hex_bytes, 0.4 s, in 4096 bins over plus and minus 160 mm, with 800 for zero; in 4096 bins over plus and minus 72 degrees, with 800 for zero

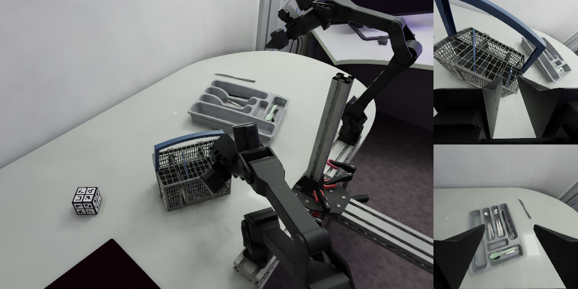R 213 474 1099, -59 65 48, 64 1 77, 86. L 17 620 631, -38 58 72, 73 -29 62, 26. Camera 788, 0 66 75, 100 0 0

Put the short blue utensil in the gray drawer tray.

80080080080080080000080F81C86B8158027E0B40
